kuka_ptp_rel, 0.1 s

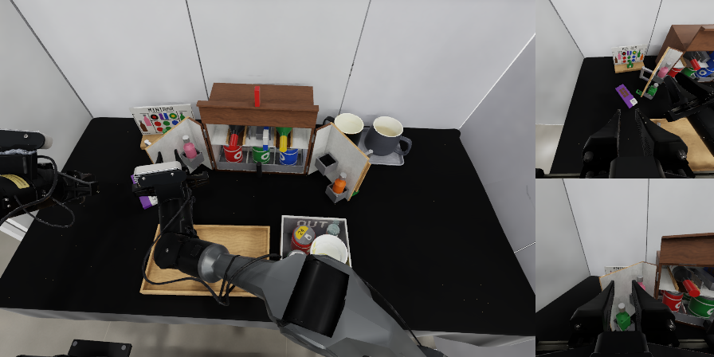R joints 66 134 -98 68 -55 -49, 389 170 184, 95 30 0, 30 -95 -7, 26. L joints -4 58 -53 0 44 -1, 298 298 226, 68 -2 -73, -3 -100 0, 22. Camera 21 -49 638, 57 1 -82, 2 -100 0

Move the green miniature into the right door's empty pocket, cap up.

R: PTP_REL {A1 0.32, A2 0.55, A3 -0.67, A4 1.29, A5 -0.30, A6 -1.16}
R: GRIP(25.8)
L: GRIP(23.1)
